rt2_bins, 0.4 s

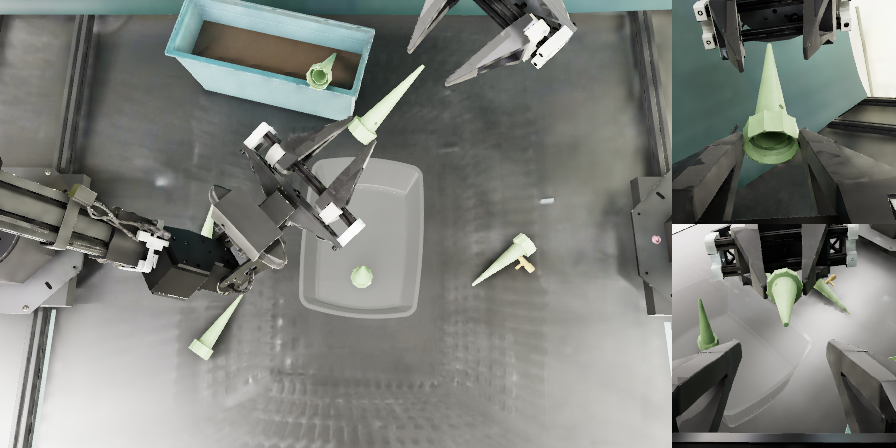R 150 -84 241, -62 72 -31, 74 67 8, 47. L 80 -2 200, 66 -71 24, -70 -70 -16, 28. Camera -133 1 686, 23 4 -97, 2 -100 -3

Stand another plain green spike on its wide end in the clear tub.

0 112 147 121 128 129 129 76 127 127 128 126 128 128 255
